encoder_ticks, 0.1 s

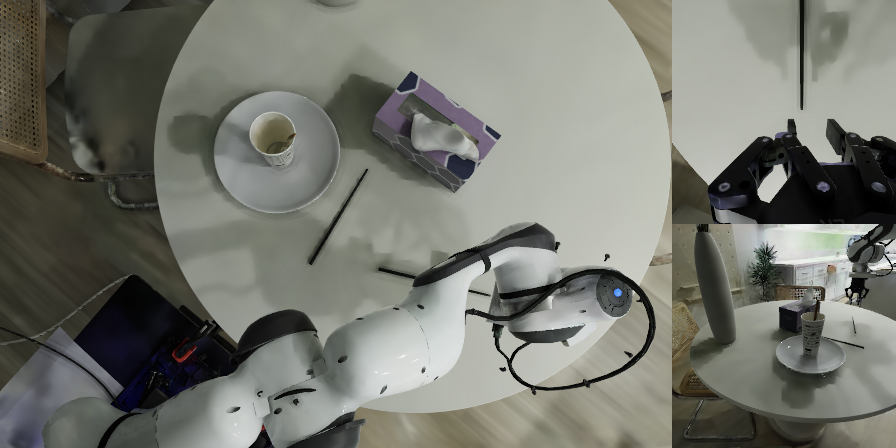R joints -22 58 -15 -63 20 109 27, 633 -355 86, -9 17 -98, 92 39 -2, 40. Camera 380 -119 1321, 13 9 -99, 61 -79 0
1798,2707,1876,1329,2277,3292,2353,40

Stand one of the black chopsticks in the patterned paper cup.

1780,2757,1894,1389,2285,3256,2338,40
